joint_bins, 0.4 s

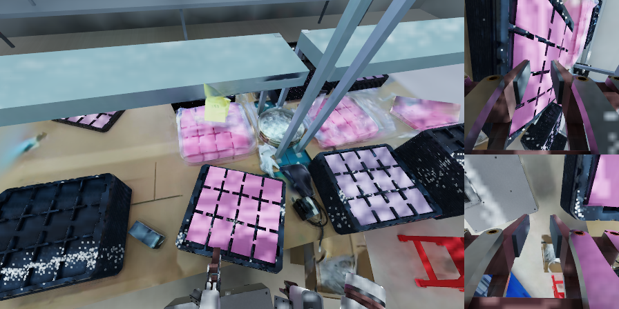R joints 126 -72 -125 -114 45 128 -17, 334 -219 151, -1 1 -100, 94 -34 -1, 27. L joints -71 -105 155 -112 -118 -70 47, 466 -38 174, 82 -17 -55, 55 -3 83, 27. Torso joints 644. Base. Camera 466 -68 772, 51 -10 -85, -14 -99 3

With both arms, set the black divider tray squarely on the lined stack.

128 128 128 128 128 128 128 85 125 130 128 130 129 135 130 88 128 128 128 128
